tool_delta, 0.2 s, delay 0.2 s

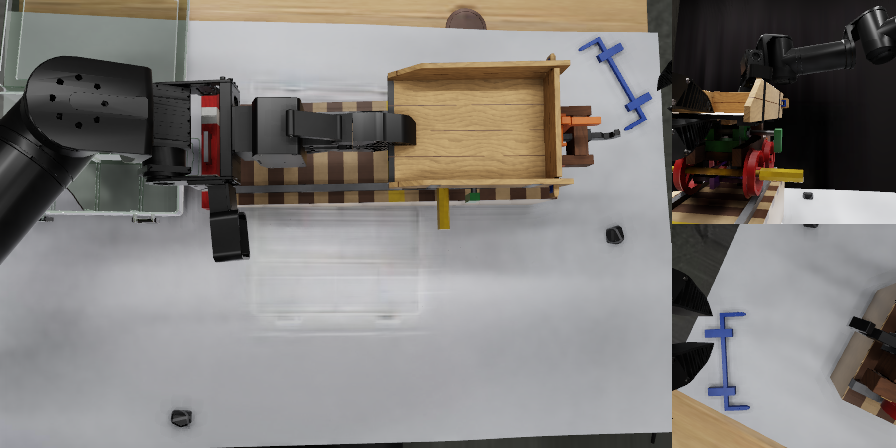R 445 611 192, -5 100 2, -48 -4 88, 22. L 118 557 127, 99 -12 1, 12 99 1, 4. Camera 699, 9 99 7, 100 -9 0

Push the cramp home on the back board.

R482504519503495498502 L500500500500500500496
